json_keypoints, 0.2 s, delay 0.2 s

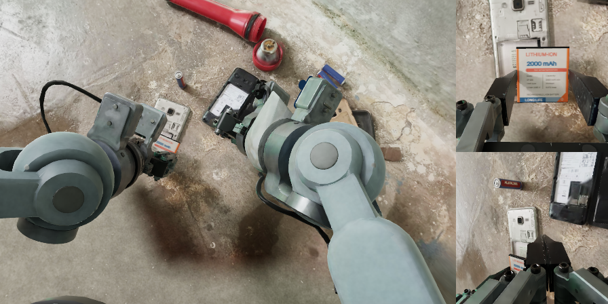R 378 79 81, 21 58 -79, -2 -80 -60, 2. L 308 153 47, 34 -2 -94, -7 -100 0, 48. Camera 216 -16 706, 19 8 -98, 35 -94 -1
{"right": {"points": [353.5, 9.2, 175.5, 378.3, 87.7, 87.5, 377.8, 70.2, 74.5]}, "left": {"points": [267.2, 155.8, 159.7, 305.9, 119.1, 46.9, 310.3, 187.1, 46.9]}}

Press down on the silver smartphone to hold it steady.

{"right": {"points": [370.5, 34.9, 151.8, 387.6, 117.7, 66.0, 386.2, 102.4, 53.3]}, "left": {"points": [276.5, 174.1, 150.9, 318.5, 145.5, 38.4, 318.4, 202.9, 38.4]}}
